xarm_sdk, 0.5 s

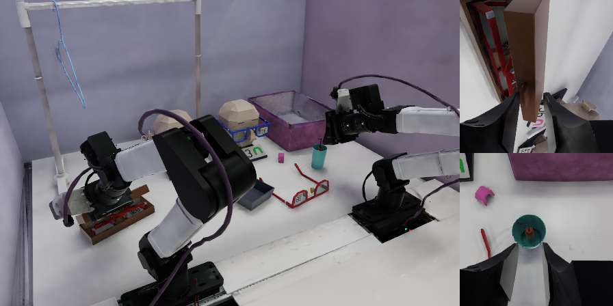R 252 -303 124, 88 -3 -47, -3 -100 0, 24. L 269 370 96, 63 22 -75, 70 25 67, 27. Camera -466 417 610, 78 -39 -49, -45 -89 1
right.set_servo_cartesian([252.2, -302.7, 124.0, -179.7, -62.2, -2.1])
right.set_gripper_position(218)
left.set_servo_cartesian([268.5, 369.9, 95.7, 138.3, -0.2, 109.5])
left.set_gripper_position(250)

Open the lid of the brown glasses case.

left.set_servo_cartesian([272.8, 367.0, 99.4, 139.9, 0.1, 108.8])
left.set_gripper_position(233)
